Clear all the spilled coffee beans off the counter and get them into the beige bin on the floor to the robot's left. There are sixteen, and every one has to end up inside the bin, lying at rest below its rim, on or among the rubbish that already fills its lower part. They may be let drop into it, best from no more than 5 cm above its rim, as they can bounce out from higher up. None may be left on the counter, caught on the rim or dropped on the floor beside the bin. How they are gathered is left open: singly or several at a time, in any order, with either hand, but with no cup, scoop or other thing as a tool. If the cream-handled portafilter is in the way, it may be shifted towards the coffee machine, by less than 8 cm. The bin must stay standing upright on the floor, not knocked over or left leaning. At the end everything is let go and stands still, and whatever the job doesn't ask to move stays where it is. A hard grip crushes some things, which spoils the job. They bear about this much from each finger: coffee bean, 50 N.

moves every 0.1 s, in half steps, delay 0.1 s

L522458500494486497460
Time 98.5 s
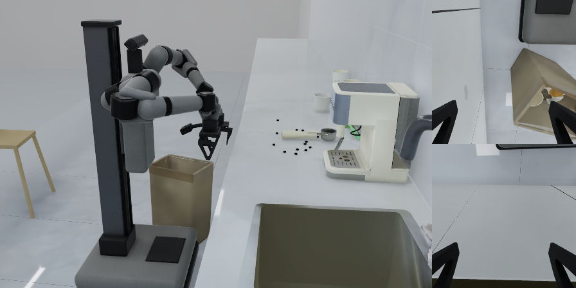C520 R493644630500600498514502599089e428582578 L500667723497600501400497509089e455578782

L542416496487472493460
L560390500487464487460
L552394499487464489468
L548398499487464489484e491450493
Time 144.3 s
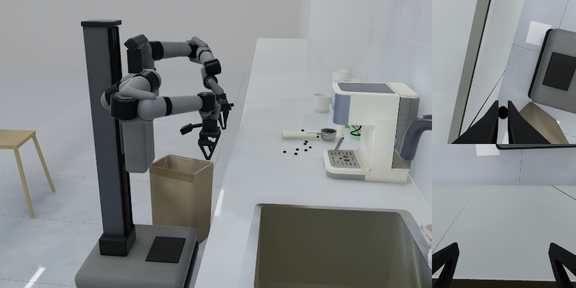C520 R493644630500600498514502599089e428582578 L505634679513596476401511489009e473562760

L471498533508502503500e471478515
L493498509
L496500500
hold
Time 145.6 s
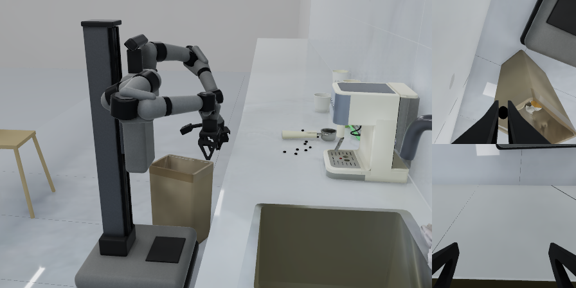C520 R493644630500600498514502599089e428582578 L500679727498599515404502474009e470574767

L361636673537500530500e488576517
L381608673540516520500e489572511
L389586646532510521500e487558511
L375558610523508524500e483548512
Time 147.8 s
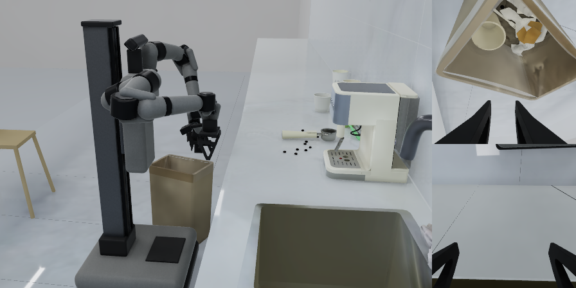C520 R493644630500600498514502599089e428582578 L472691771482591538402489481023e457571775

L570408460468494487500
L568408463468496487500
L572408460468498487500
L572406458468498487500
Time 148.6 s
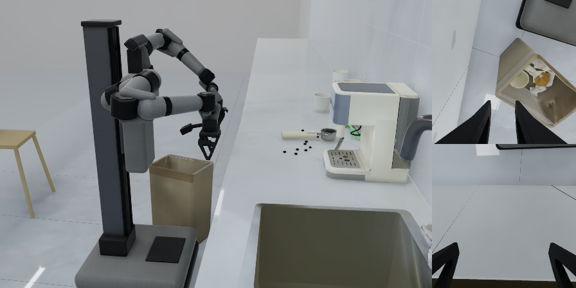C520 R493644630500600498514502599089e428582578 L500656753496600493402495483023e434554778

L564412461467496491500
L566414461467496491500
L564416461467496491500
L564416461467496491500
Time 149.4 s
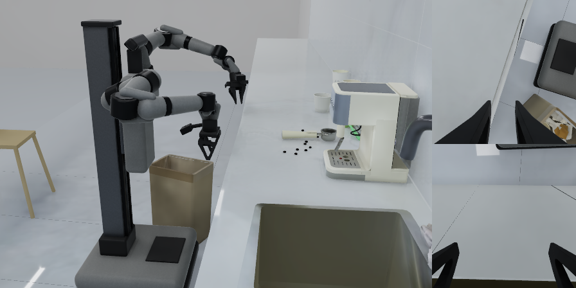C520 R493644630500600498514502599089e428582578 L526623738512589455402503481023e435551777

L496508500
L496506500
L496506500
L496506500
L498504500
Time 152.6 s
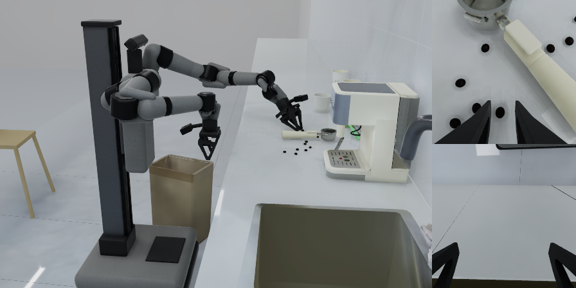C520 R493644630500600498514502599089e428582578 L585633672549573453431500428023e491589737

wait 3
L500506502
L503514506
L502522504
L500524502
L500520502
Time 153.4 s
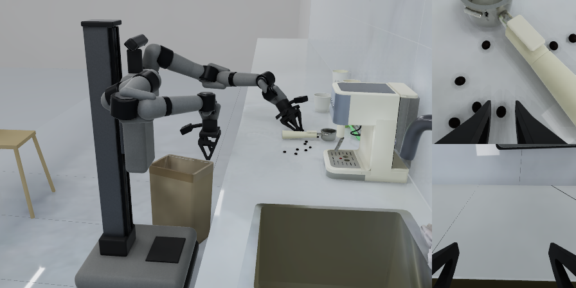C520 R493644630500600498514502599089e428582578 L585635672549573453431500428023e491589737

L500518502
L502512502502502498483
L500510502502502500483
L500506502500500500491
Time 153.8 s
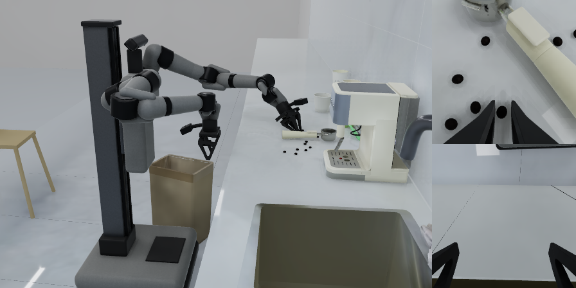C520 R493644630500600498514502599089e428582578 L585637672550573453431501428012e491590737

L500504500
L500504500
L500506500
L492474503
L485440508
L457416527
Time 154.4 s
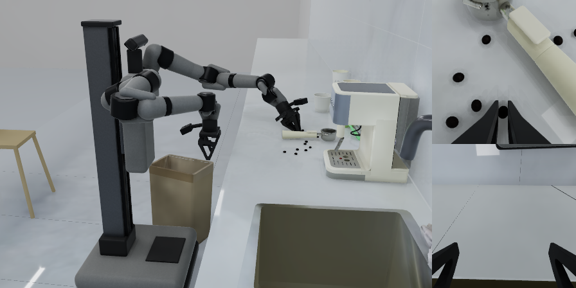C520 R493644630500600498514502599089e428582578 L584636673548574453431499427009e490590739

L436404539
L457438535
L493482527
L503498506
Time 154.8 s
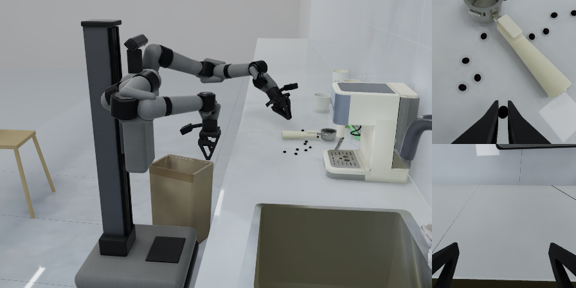C520 R493644630500600498514502599089e428582578 L575622678549573453431500428009e487586749

hold
hold
L492496503504504500500e496492504
L467496515516512500500e488472519
L430498538530520503500e472446539
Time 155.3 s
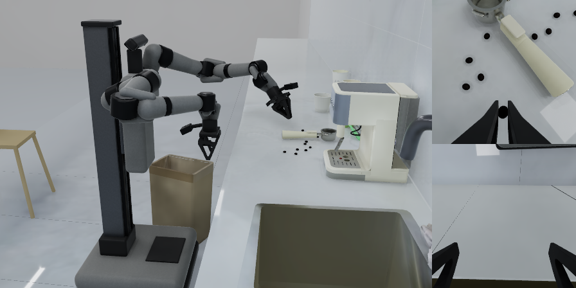C520 R493644630500600498514502599089e428582578 L574623679548575454430501429009e486584750

L396492565541526506500e454418557
L368496598548526513500e433400567
L341514631551520525500e411396572
L319520652548512531500e393400570
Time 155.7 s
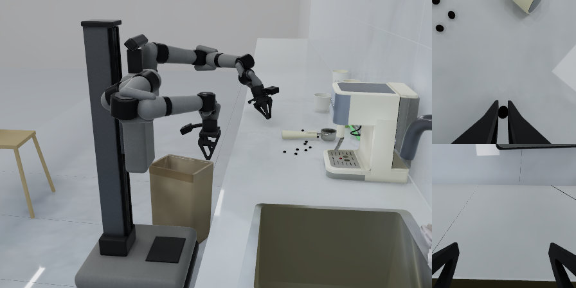C520 R493644630500600498514502599089e428582578 L551627693534590471418513445009e476571760

L303518653540504536500e380410565
L301510637530498539500e375428553
L320504607522494536500e386446540
L355500574513494527500e406464528
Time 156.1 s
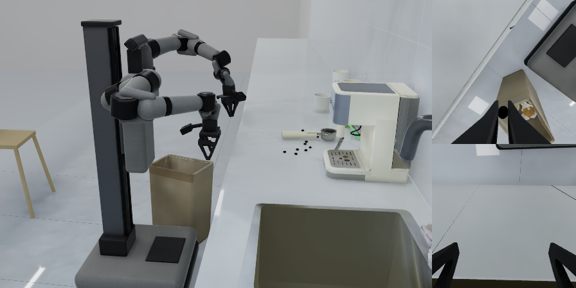C520 R493644630500600498514502599089e428582578 L512633721507600496413504450009e456556771

L409496538506496515500e439482516
L463494512501498506500e473492507
L490496501
L492500497
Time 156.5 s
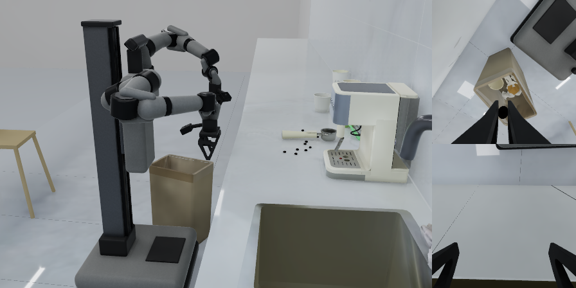C520 R493644630500600498514502599089e428582578 L497633729498600500415498448009e445552775

L494500497
L493498495
L493498495
L496498496
hold
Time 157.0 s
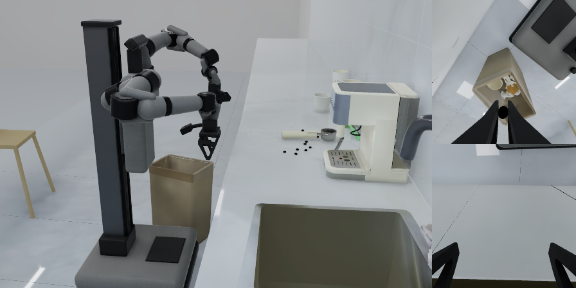C520 R493644630500600498514502599089e428582578 L496632728497600500415497448009e445552775

hold
hold
hold
L505520510502498502500e508506499
L513574533505496506500e528524499
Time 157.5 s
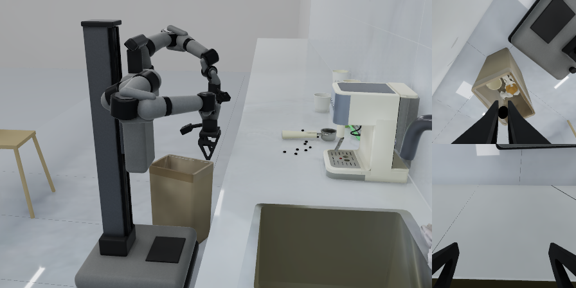C520 R493644630500600498514502599089e428582578 L496633728496600500415497448009e446553775

L515650571511492511500e552550501
L494720611522494518500e570578501
L446760638529504525500e576598498
L399760651531516527500e566612495
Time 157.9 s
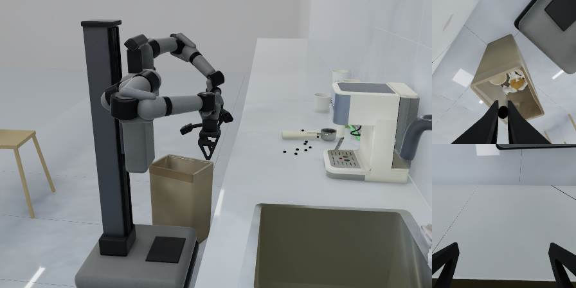C520 R493644630500600498514502599089e428582578 L496664745488599510417496445009e453562775

L363734653531526527500e552616495
L353688636525534524500e535608492
L374636604516534520500e521588492
L422578558507524513500e512558495
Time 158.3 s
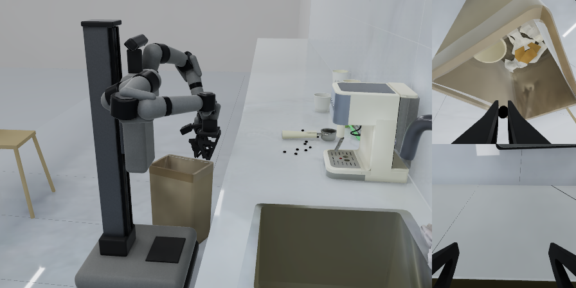C520 R493644630500600498514502599089e428582578 L469706775475591533409489459009e463581774

L474534519502512504500e506526495
L510508499500506496500
L510504501
L510502501
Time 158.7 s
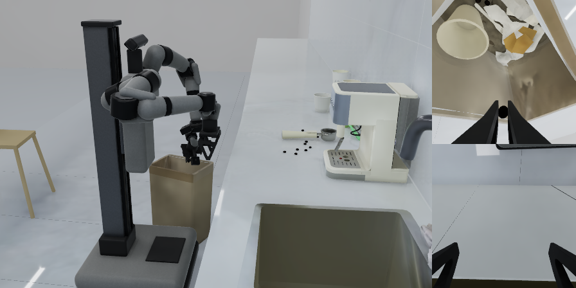C520 R493644630500600498514502599089e428582578 L461713780473589537407485466009e464588774

L510502501
L508502501
L506502501
L504502502
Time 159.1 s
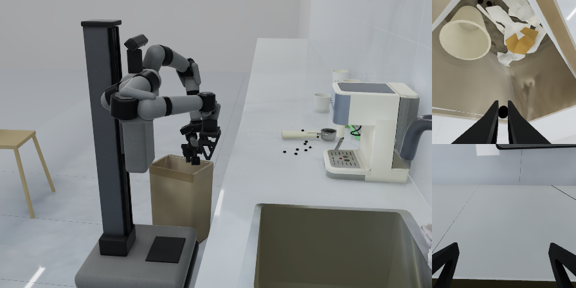C520 R493644630500600498514502599089e428582578 L462713780474589537407486467009e464588774

hold
hold
hold
hold
L500460500500500500516
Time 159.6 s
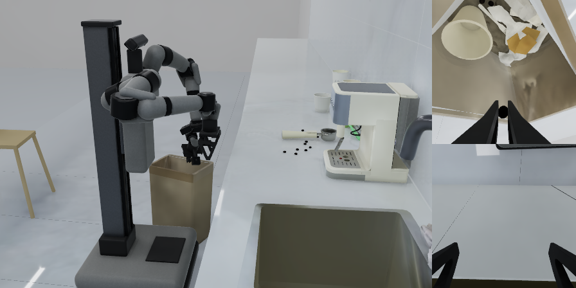C520 R493644630500600498514502599089e428582578 L462713780474589537407487467009e463586774

L500420500500500500516
L531398485493488491512
L560402476488478483500e434418527
L572406462482474480500e430430527
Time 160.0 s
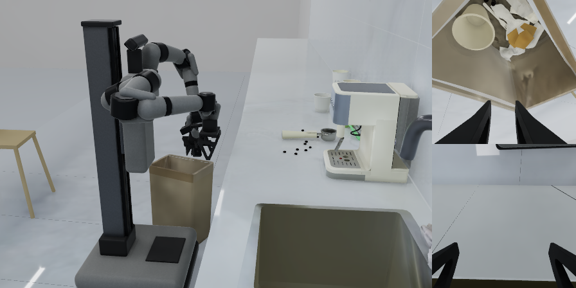C520 R493644630500600498514502599089e428582578 L466700778477591533407489464023e458576776

L566408463482476480500
L557410468482476482500
L562410459480474480500
L572406456480476478500
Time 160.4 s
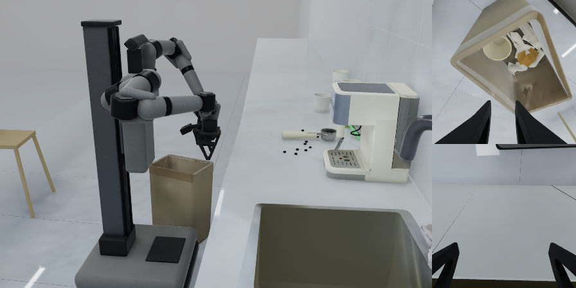C520 R493644630500600498514502599089e428582578 L480683770486597518413497451023e446564779

L566408457480476480500
L562410457480476482500
L562410459480476482500
L560412458480476482500
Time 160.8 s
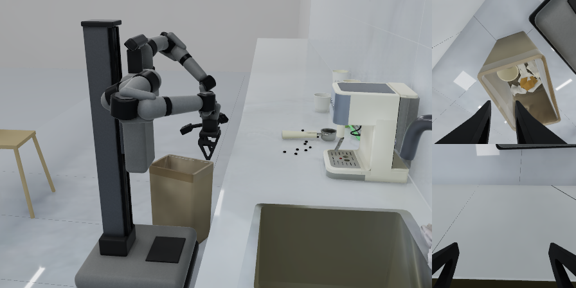C520 R493644630500600498514502599089e428582578 L495665762500600503422502437023e439558779

L560412458482476482500
L562412459482478480500
L564410461482478480500
L565410463482476480500
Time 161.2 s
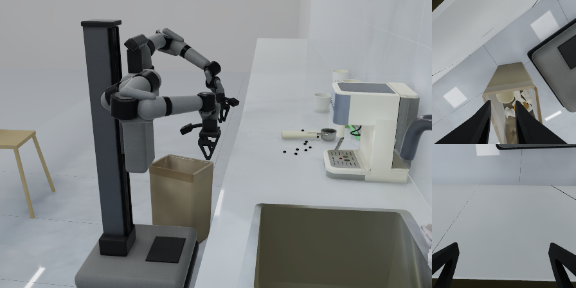C520 R493644630500600498514502599089e428582578 L508648753515598491433503426023e436554779

L567410465482476480500
L565412463482478482500
L566412461482478482500
L539446474489488489500
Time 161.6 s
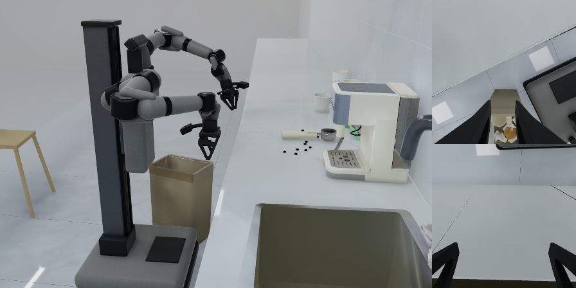C520 R493644630500600498514502599089e428582578 L522630746531594482447501415023e436552778

L511484489496496496500
L496504498
L496504500
hold
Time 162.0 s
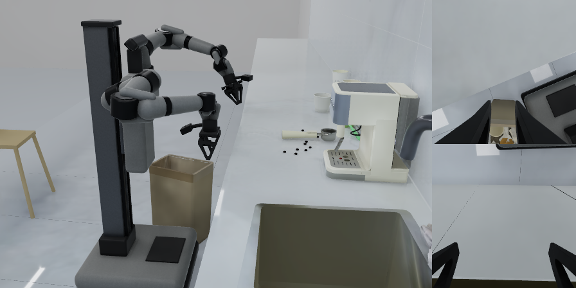C520 R493644630500600498514502599089e428582578 L526624744536591481450501413023e437551777

L496502498
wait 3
L506500497500502500500e506500499
L529496493504504496500e524502496
L561488484509508491500e547506489
L593484468512512485500e574512480
L613484450512514483500e592520472
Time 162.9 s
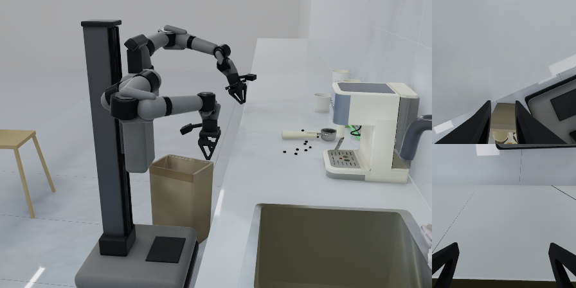C520 R493644630500600498514502599089e428582578 L534623742539590482448506415023e443552776

L626490433510514481500e605532463
L633492410506514479500e612544454
L631498390500512480500e613556444
L624506376494510483500e610568434
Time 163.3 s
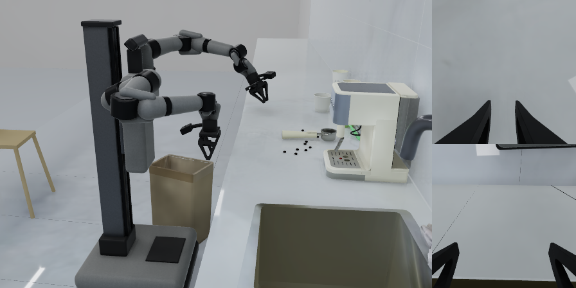C520 R493644630500600498514502599089e428582578 L560618729551584484443519420023e462558768

L611514372488506485500e601576427
L596526375485502490500e588582422
L576540383481498494500e574582420
L559552393480494500500e558580422
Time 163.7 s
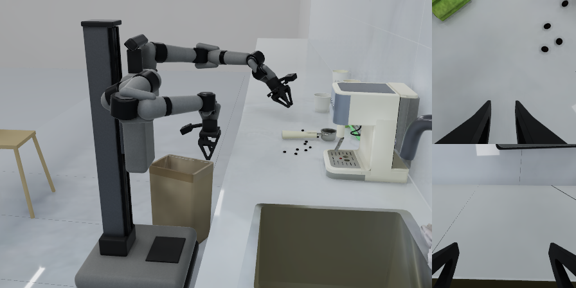C520 R493644630500600498514502599089e428582578 L582618705561576475444519420023e481572755

L544558405478492504500e546574423
L530558418481492508500e533566430
L517556436485492510500e522554441
L507548453489492509500e514540456
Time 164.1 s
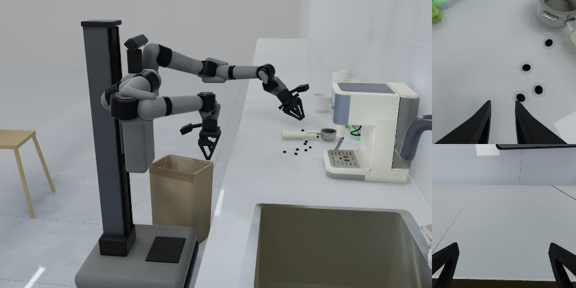C520 R493644630500600498514502599089e428582578 L591627688561573468448506415023e489585741

L501534472493496507500e507524475
L499516490e503510490
hold
L503500506
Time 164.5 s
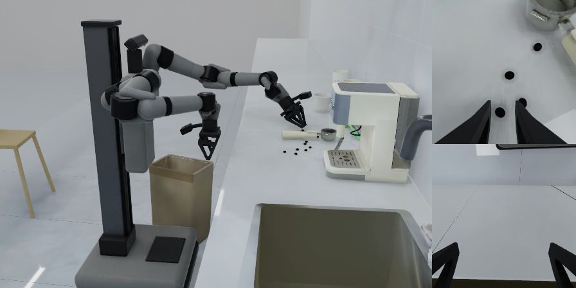C520 R493644630500600498514502599089e428582578 L592632682559573466449501414023e491590736

L503500506
L503500506
hold
hold
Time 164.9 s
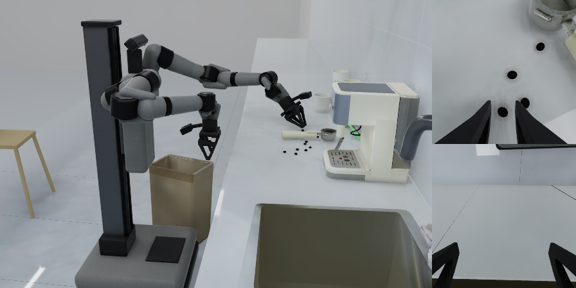C520 R493644630500600498514502599089e428582578 L592633683559573466450501413023e491590736

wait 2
L498508500
L498516500
L498520498
L498524500
L500518498
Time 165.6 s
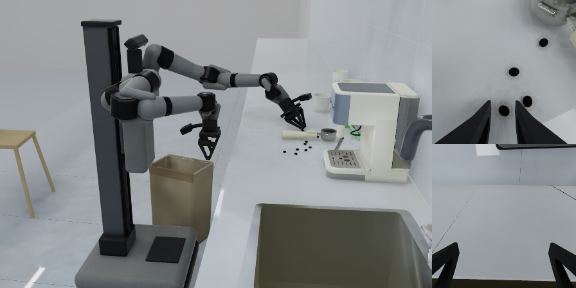C520 R493644630500600498514502599089e428582578 L592635684559574466450500413023e491591736

L500518500
L500512498502500498483
L500506496500500498483
L498506496500500500491
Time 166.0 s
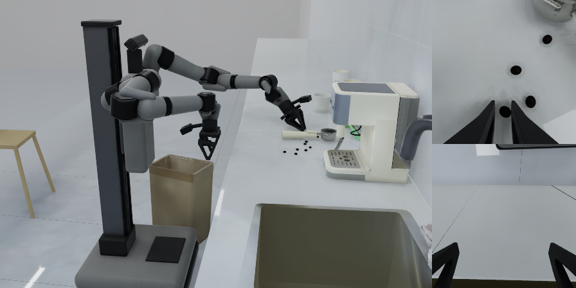C520 R493644630500600498514502599089e428582578 L592637684559573466451500413013e491592736

L498508496
L498506498
L496506496
L490474501
L483442506
L456416523
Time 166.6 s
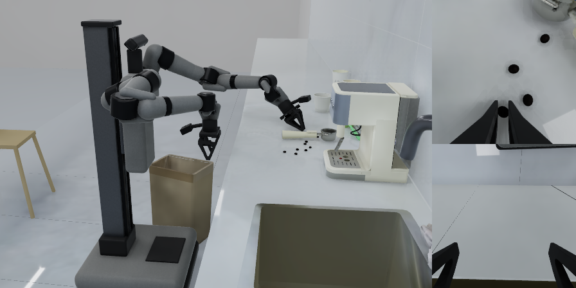C520 R493644630500600498514502599089e428582578 L590636684558574466450500413010e491592738

L434406537
L457440533
L491482525
L501508510
